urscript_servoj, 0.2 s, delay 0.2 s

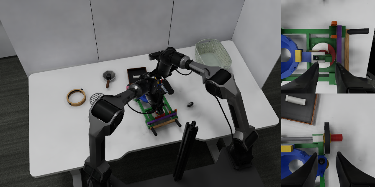R joints 34 125 -106 -8 62 26, 430 -59 110, 25 4 -97, 16 -99 1, 28. L joints -44 102 -73 -8 49 38, 254 -2 127, 8 -27 -96, -98 -18 -4, 25. Camera -433 230 1231, 57 -12 -81, -21 -98 0
servoj([0.5873, 2.1771, -1.8420, -0.1445, 1.0769, 0.4550]) # right
rq_move(183) # right
servoj([-0.7609, 1.7852, -1.2682, -0.1333, 0.8577, 0.6666]) # left
rq_move(192) # left

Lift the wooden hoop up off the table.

rq_move(182) # right
servoj([-0.7590, 1.7827, -1.2596, -0.1452, 0.8540, 0.6716]) # left
rq_move(190) # left
